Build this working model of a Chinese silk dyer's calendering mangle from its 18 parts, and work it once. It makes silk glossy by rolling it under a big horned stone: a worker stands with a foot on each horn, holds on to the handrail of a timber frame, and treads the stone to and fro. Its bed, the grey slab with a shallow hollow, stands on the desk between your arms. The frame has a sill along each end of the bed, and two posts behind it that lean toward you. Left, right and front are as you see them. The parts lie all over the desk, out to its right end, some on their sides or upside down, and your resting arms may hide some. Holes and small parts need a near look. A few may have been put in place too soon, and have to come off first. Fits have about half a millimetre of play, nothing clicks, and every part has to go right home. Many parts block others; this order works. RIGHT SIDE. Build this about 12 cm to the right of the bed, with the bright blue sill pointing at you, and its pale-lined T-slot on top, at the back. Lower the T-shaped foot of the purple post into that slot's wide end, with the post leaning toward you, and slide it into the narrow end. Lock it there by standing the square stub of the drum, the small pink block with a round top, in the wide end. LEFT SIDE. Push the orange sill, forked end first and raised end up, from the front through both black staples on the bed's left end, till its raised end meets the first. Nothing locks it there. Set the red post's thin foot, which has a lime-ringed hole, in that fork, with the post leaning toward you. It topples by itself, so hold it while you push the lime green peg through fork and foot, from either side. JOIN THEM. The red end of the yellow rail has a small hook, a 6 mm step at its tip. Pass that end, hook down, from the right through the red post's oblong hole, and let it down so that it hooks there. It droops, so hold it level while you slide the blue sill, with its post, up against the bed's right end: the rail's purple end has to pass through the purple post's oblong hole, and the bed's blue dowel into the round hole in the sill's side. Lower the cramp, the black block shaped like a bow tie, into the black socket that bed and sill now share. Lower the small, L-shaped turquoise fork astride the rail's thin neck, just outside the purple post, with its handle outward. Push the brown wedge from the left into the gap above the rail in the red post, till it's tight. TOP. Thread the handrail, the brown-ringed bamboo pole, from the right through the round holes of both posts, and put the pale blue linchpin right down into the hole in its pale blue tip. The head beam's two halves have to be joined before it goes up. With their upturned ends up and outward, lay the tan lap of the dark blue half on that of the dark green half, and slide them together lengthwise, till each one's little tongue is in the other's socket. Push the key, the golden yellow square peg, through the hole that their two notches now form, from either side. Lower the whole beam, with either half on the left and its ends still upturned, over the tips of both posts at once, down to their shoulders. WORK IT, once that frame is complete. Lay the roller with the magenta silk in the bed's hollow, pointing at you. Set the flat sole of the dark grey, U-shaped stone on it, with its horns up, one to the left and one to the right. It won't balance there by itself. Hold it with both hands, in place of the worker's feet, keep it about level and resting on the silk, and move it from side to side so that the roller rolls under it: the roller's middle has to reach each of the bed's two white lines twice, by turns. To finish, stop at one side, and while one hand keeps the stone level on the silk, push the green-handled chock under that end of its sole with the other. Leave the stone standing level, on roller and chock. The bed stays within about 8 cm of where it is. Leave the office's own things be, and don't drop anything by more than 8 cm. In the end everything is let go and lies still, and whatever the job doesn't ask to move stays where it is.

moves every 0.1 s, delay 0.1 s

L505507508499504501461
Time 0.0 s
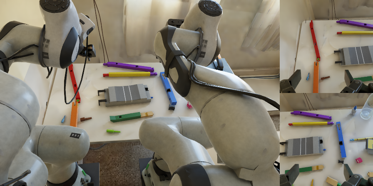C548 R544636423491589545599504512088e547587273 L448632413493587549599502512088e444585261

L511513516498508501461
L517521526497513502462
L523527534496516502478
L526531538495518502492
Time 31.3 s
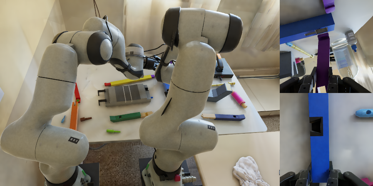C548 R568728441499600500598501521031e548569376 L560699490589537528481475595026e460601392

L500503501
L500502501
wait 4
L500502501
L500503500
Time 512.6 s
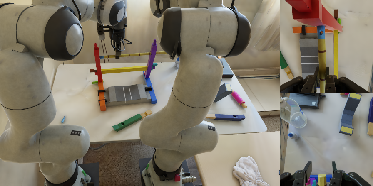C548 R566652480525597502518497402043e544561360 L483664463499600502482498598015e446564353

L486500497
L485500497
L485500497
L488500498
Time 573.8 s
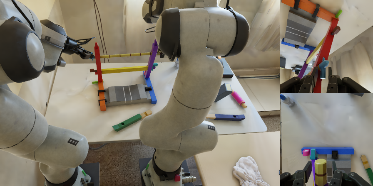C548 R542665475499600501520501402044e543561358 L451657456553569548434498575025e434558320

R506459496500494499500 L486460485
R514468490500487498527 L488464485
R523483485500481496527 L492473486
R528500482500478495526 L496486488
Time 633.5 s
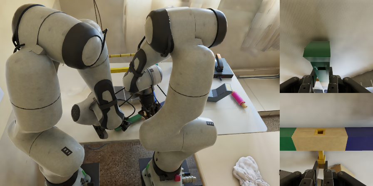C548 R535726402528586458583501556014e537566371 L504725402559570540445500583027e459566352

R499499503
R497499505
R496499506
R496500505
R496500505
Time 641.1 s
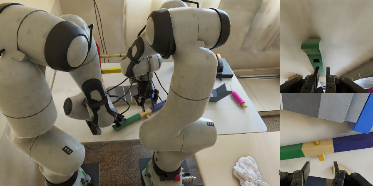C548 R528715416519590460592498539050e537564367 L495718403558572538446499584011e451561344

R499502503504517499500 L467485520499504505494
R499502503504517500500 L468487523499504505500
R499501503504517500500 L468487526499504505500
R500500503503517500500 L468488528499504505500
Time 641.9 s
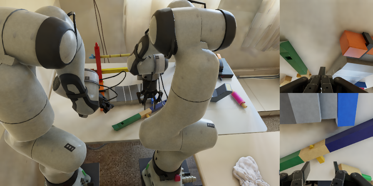C548 R530715418506592461599498513050e540564366 L479711417554578531453497588000e445560341

R500500503502517500500 L466488527499504506500
R499500503502517500500 L466489527499504506500
R499500503501517500500 L466489527499504505500
R500499503501517500500 L466490527498505505500
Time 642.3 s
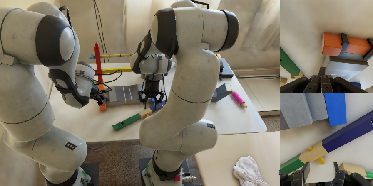C548 R530715418500593462600500499050e541563365 L471707425552581528457496590000e444560341

R500499504501517500500 L466492526498505505500
R500499504501517500500 L467493526497505505500
R500500504500517500500 L467495526497505505500
R500500504500517500500 L466497526496505505500
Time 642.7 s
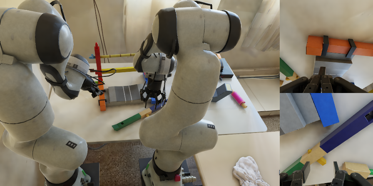C548 R531715419494593463599501486050e541563364 L464703433549583526461494592000e442560342

R500500504500517500500 L465500526496505505500
R500500504500518500500 L462501529495506506500
R500500504499520500500 L459502532494507507500
R501500504499521500500 L456501535494507507500
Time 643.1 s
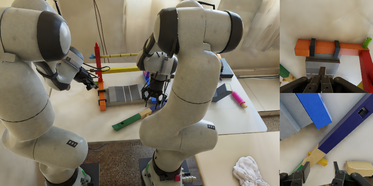C548 R532715420488593465596502472050e542563364 L456699440547585522466494594000e441561344

R500500504499516500500 L465504527495505506500
R500499504499516500500 L464505526495505506500
R500499504498517501500 L462505526494506507500
R500499504498519501500 L458503529494507507500
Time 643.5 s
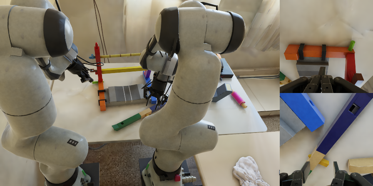C548 R532715421481592466591503458050e543563364 L448696449545588518471495596000e440562349

R500500503498515500500 L463504524494505506500
R500500503497515500500 L464505523494505506500
R499500503497514500500 L467507520494505506500
R499500503497514500500 L468506519494505506500
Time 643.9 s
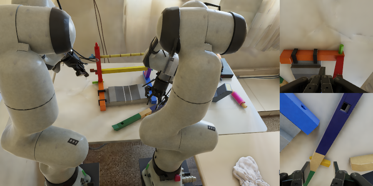C548 R533715422476592468585504447050e544563364 L441693456543589515476496597000e440564354

R499500503497512501500 L469506517495504506500
R499500502497511501500 L470507514495504505500
R498501502497510500500 L473508510495503505500
R498501501496509500500 L475509508495503505500
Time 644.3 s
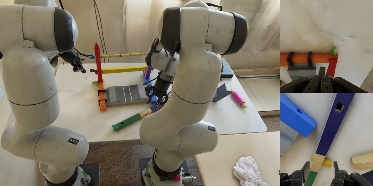C548 R534715422472591470580504440050e545563364 L437692461541590512479496598000e440566359

R497501501496508500500 L476509506495503505500
R498501503495514502500 L479510503495502504500
R499500504493520503500 L481510500495502504500
R501501505491525504500 L483511499496501504500
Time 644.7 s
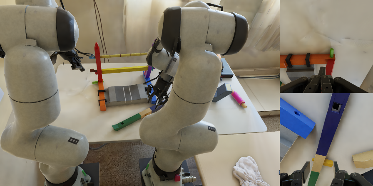C548 R534715423469591471575504434050e545563364 L435691464540591511480497598000e440567361

R503501506489527504500 L483511498496501504500
R501502505491520503500 L484510497496501504500
R499503505493513502500 L484510498496501504500
R496504506495508501500 L486509499497501503500
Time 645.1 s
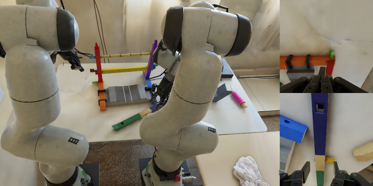C548 R536714423461588474560503420050e547563364 L433692463539592510481498598000e440568362

R495505506495505501500 L491506500
R495505505495504501500 L495504500
R495505505495504501500
R496505506496503501500
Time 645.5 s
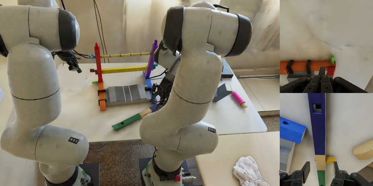C548 R535713423459587474557502418050e547563364 L430695463537593507482500598000e440569364

R497506505497502501500 L502498499
R498505503 L502498499
R499503501 L502498499
L502498499
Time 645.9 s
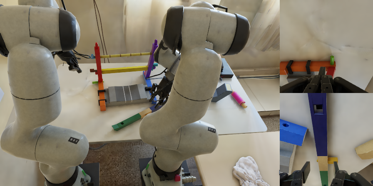C548 R535715424458586472555500417050e547564367 L430695464537593507482500598000e440569364

L502498499
R500497499 L502498499
R500497499 L502498499
R500497499 L502498499
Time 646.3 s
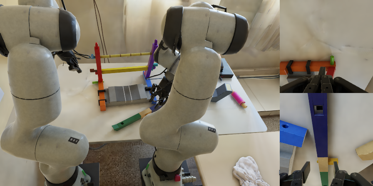C548 R534715425458586471556500417050e548565368 L430695464537593507482500598000e440569364

R500497499 L502498499
R500497499 L502498499
R500497499 L502498499
R500497499 L502498499
R500497499 L502498499
R500497499 L501499499
R500498499 L501499498
R500498498 L501500498
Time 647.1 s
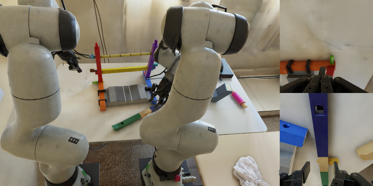C548 R534715425458586472556500417050e547565368 L430694464537593507482500598000e440569364

R500499498 L500501498
R500500497 L500501498
R500501497 L500501498
R500501498
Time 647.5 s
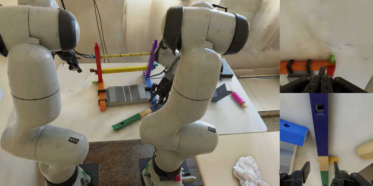C548 R534715425458586472556500417050e547564367 L430694463537592507482500598000e440569364

hold
hold
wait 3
R497510498
R494518496
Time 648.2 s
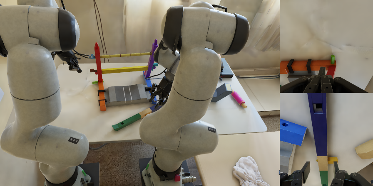C548 R534715424458586472555500417050e547564367 L431694463537592507482500598000e440569363

R492524495
R493523496
R492525497
R493525499
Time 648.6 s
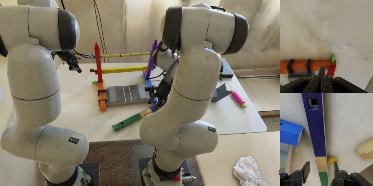C548 R533717422458586473554499416050e547565368 L431694463537592507482500598000e440569363

R493525499501497500500
R494524500501497500500
R494522500500497500500
R494521500500497501500
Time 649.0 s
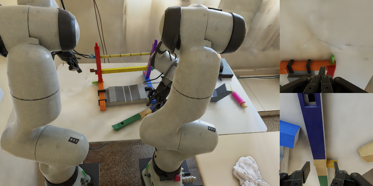C548 R531721421458587473553499415050e546565370 L430694463537592507482500598000e440569363

R495521500500497501500
R495521501501497501500
R496519501501497501500
R497517501501497501500
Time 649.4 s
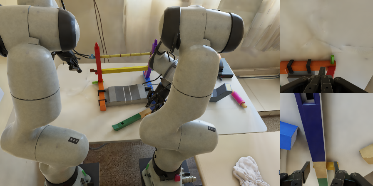C548 R530723420458587473553499415050e546566371 L431694463537593507482500598000e440569363

R497514502501497501500
R497513502501497501500
R497513502500497501500
R498513502500497501500
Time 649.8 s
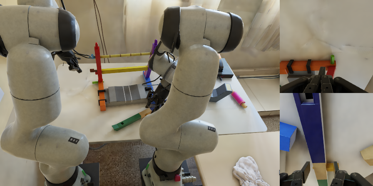C548 R530724420458587473553499415050e546567372 L431694463537593507482500598000e440569363

R498512502
R499509504
R500505505
R500501505
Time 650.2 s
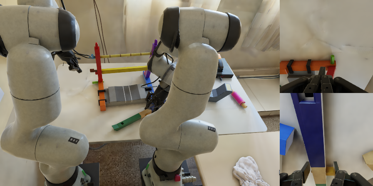C548 R529727420459586472555499417050e546568375 L431694463537593507482500598000e440569363

R501499503
R501497501
R501497499
R501497498
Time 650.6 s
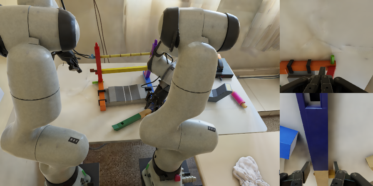C548 R529727421458586472556500417050e547569376 L431694463537593507482500598000e440569363

R500497498
R500497498
R499497498
R499497498
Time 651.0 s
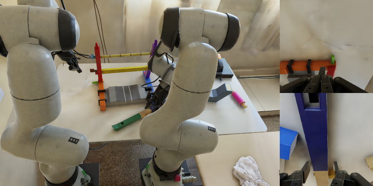C548 R530727421458586472555500417050e547569376 L431694463537593507482500598000e440569363

R499497498
R499497498
R500497499
R500497499
R500497499
R500497499
R500498499
R501498499501500499460
R501499499501500499460
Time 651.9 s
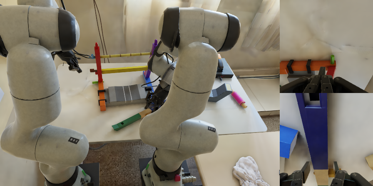C548 R529727421458586472555500417050e547569376 L431694463537593507482500598000e440569363

R501499498500500499460
R501500498500500499468
R501501499500500500474
R501501500500500499474
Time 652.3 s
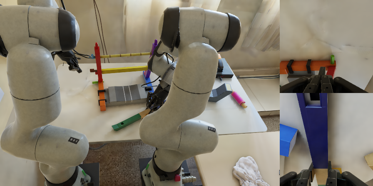C548 R529726421458586472555500417027e547568375 L431694463537593507482500598000e440569363

R501501501500500499474
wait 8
R500497500
R500494500
R500479501
R499464501
R495444503499501500490
R491429505499503501490
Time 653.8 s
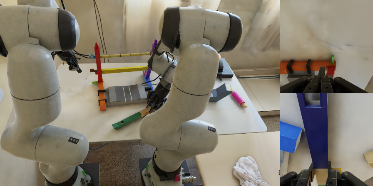C548 R529723422459587473555500417027e546566371 L430694463537593507482500598000e440569363

R489418508499504501490
R488414510499504500490
R488414511498504500490
R487415513498504500490
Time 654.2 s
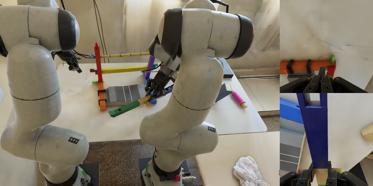C548 R526701426457587475551501414027e544560355 L430694463537593507482500598000e440569363

R486417515498504500490
R486419516498504500490
R487419517497504500490
R487419517497504500490
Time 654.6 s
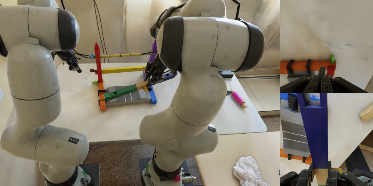C548 R522677431455587478546501411027e542558341 L430694463537593507482500598000e440569363

R488419518497504500490
R488419519497504500490
R484423525497505500490
R480427532498507500490
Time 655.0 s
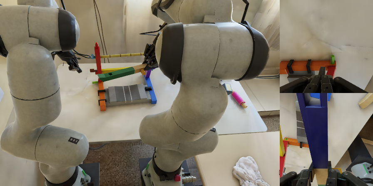C548 R517653436454586480541501409027e541558335 L430694463537593507482500598000e440569363

R477444538498508500490
R474460541498508501490
R472472544498508502490
R476484538497506503490
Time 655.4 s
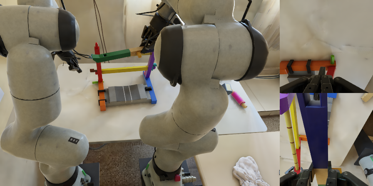C548 R512636444455588486533502406027e541558334 L430694463537593507482500598000e440569363

R476490541497506504490
R477494541498506505490
R477495541498506505490
R479495538498506505490
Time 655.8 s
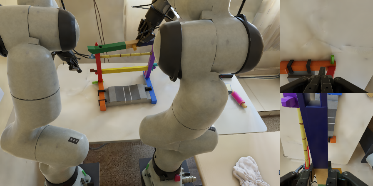C548 R507633452455589489527502404027e541558339 L430694463537593507482500598000e440569363

R481495533498505505490
R484498529498504505490
R486501525498503505490
R487504522498502504490
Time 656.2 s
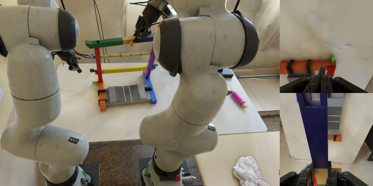C548 R504633457454588491523502403027e541558343 L430694463537593507482500598000e440569363

R487505521498502504490
R487505521499502504490
R487505521499502505490
R488504519498502505490
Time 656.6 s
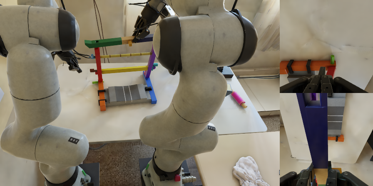C548 R503634460454589492521503402027e541558345 L430694463537593507482500598000e440569363

R490503516498501505490
R491501515498501504490
R491500514498501504490
R491499514498501504490
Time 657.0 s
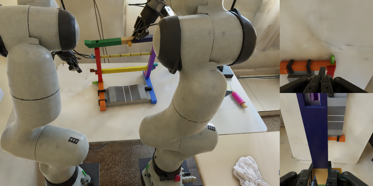C548 R503635461454589493521503402027e541558346 L430694463537593507482500598000e440569363

R491499513498501504490
R492500513498500504490
R495501510498500503490
R498501505
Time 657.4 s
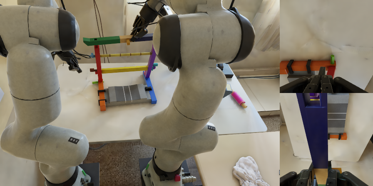C548 R501635463452587493520503402027e541559348 L430694463537593507482500598000e440569363

hold
R501498497
R502497496
R501497496
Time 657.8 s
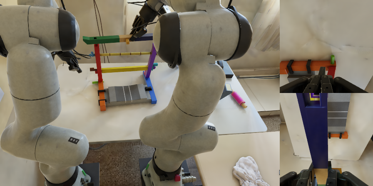C548 R500636465451586491520502402027e541559351 L430694463537593507482500598000e440569363

R501498496
R501499497
R501499497
R501499497
R501499497
R501499497
R501499497
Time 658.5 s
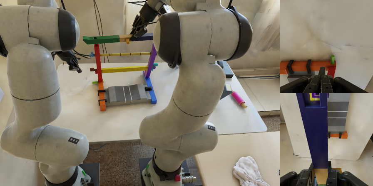C548 R500635465450586491520501402027e541559351 L430694463537593507482500598000e440569363

R501499497
R501500497
R500501497
R500502497
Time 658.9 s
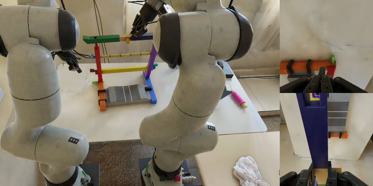C548 R500635465450586491520502402027e541559350 L430694463537593507482500598000e440569363

R500502498
hold
hold
hold
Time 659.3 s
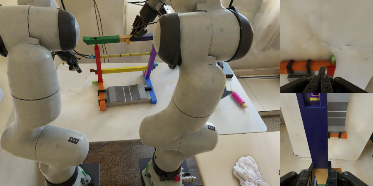C548 R500635464451586491520501402027e541559350 L430694463537593507482500598000e440569363

hold
R500503501501501501490
R501506502
R501508502
R501508503
R500506503
R500503503
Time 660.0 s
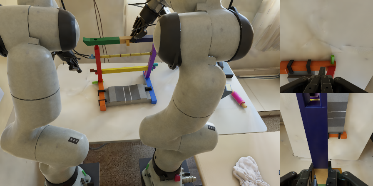C548 R500637463450586491519501402027e541559350 L430694463537593507482500598000e440569363

R500502503
R500502503
R500502503
R500502503
R500501502
